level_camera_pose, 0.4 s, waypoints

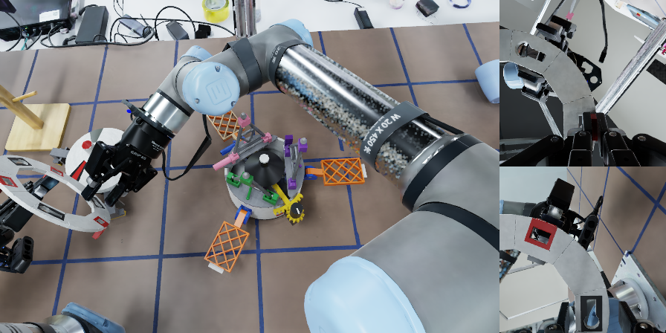R -297 545 197, -63 30 -72, 34 94 9, 50. L -389 531 225, 73 -13 67, -51 55 66, 9. Camera 803, -4 91 42, 100 4 0
R426636299437530428534594509050 L403633306573487567449555566009

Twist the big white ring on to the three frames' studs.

R424637297437530428534594509010 L403633306573487567450555566000
